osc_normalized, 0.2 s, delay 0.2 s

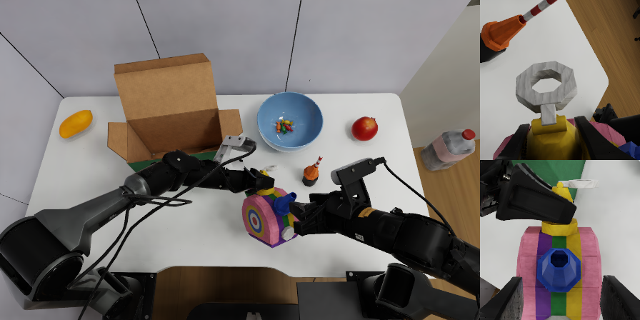R 157 -111 294, 45 53 -72, 39 -84 -37, 49. L 235 -39 211, 8 -84 -54, -41 -52 75, 28. Camera 1 -3 862, 41 3 -91, 0 -100 -4

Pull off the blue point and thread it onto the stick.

[0.000, 0.000, 0.000, -0.001, 0.005, -0.007, -0.01, 0.000, 0.000, 0.000, 0.000, 0.000, 0.000, 1.00]
